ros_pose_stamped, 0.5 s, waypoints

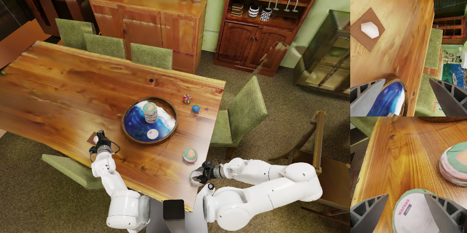R 245 -111 77, 14 72 -68, 84 -45 -31, 56. L 464 451 197, 85 31 -43, 40 15 90, 68. Camera -117 -8 1259, 56 1 -83, -1 -100 -2
right_pose: {position: {x: 0.2452, y: -0.1110, z: 0.0769}, orientation: {x: -0.815, y: -0.418, z: -0.249, w: 0.316}}
right_gripper: {position: 0.0560}
left_pose: {position: {x: 0.4637, y: 0.4509, z: 0.1969}, orientation: {x: 0.484, y: 0.694, z: 0.437, w: 0.306}}
left_gripper: {position: 0.0684}

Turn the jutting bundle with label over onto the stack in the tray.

right_pose: {position: {x: 0.2246, y: -0.1981, z: 0.0703}, orientation: {x: -0.765, y: -0.165, z: -0.249, w: 0.570}}
right_gripper: {position: 0.0674}
left_pose: {position: {x: 0.4643, y: 0.4503, z: 0.1966}, orientation: {x: 0.484, y: 0.693, z: 0.436, w: 0.307}}
left_gripper: {position: 0.0695}
